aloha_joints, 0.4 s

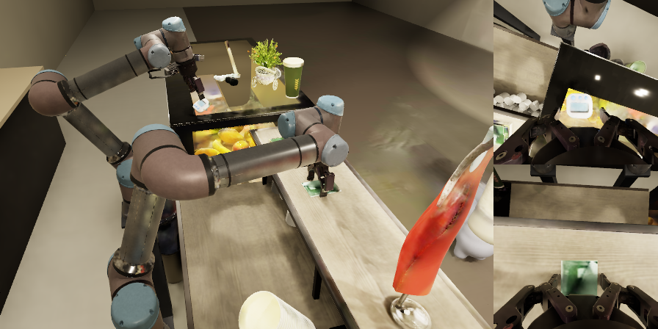R joints 98 -70 70 -90 -90 9, 612 -83 304, 0 0 -100, 0 100 0, 88. L joints 97 -119 101 -86 -88 -8, 313 486 434, 24 7 -97, -27 96 0, 87. Camera 131 -857 1019, 24 78 -58, 96 -28 1
[1.686, -2.072, 1.756, -1.500, -1.530, -0.143, 1.00, 1.712, -1.222, 1.226, -1.565, -1.568, 0.151, 1.00]

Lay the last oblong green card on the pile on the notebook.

[1.686, -2.072, 1.756, -1.500, -1.530, -0.143, 1.00, 1.712, -1.222, 1.226, -1.566, -1.567, 0.146, 0.45]
